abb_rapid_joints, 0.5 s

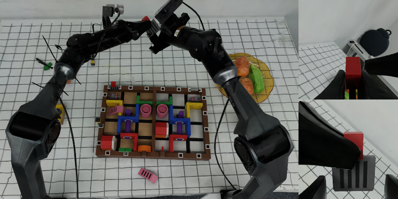R joints 23 107 -105 14 37 -35, 494 -55 307, 70 44 -56, 65 -71 26, 53. L joints -15 121 -106 -96 46 65, 515 -23 306, 46 -88 -9, -68 -41 61, 11. Camera 0 -2 866, 42 -3 -91, -4 -100 2
T_ROB_R: MoveAbsJ [23.3,106.7,-104.9,14.4,36.7,-34.8], vmax, fine, tool0;
T_ROB_R: g_MoveTo 53.3;
T_ROB_L: MoveAbsJ [-15.1,121.2,-106.0,-96.4,46.0,65.4], vmax, fine, tool0;
T_ROB_L: g_MoveTo 11.3;

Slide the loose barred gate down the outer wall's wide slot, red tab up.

T_ROB_R: MoveAbsJ [23.1,105.8,-104.2,14.3,37.3,-34.4], vmax, fine, tool0;
T_ROB_R: g_MoveTo 53.8;
T_ROB_L: g_MoveTo 0.0;
